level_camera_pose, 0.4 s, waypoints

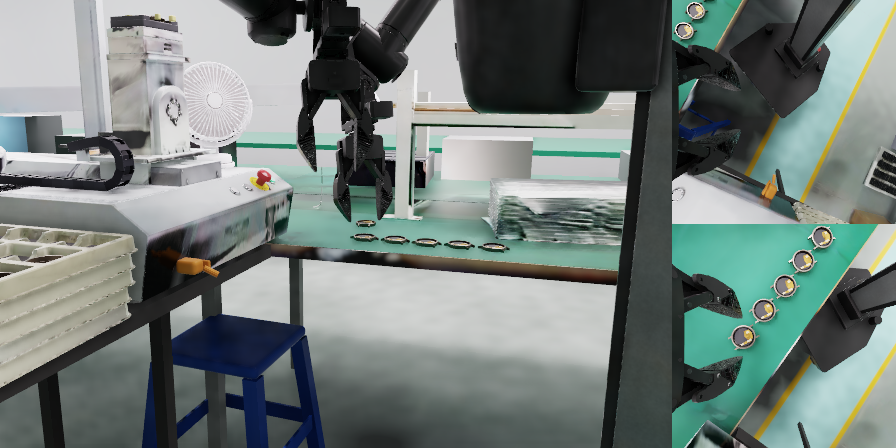R 57 232 1164, 7 98 -20, -95 0 -32, 59. L 0 105 922, 4 96 -26, -99 0 -16, 59. Camera 277, 0 21 98, 100 0 0
R514558541507598480405500468059 L500526480504596474401500484059

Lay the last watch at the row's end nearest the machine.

R514559560502599490400502502059
